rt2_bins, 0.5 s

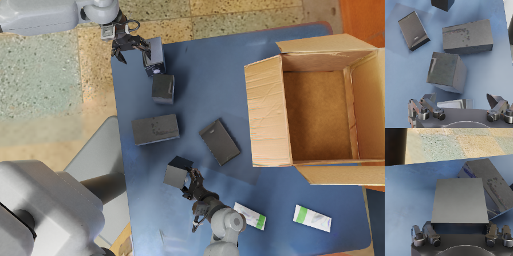R 303 -238 129, 4 64 -76, 87 36 35, 72. L 516 128 282, -10 -37 -92, -69 69 -20, 89. Camera 386 -208 1438, 6 4 -100, 63 -78 1

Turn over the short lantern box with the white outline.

0 127 141 110 156 178 93 166 128 128 128 128 128 128 1
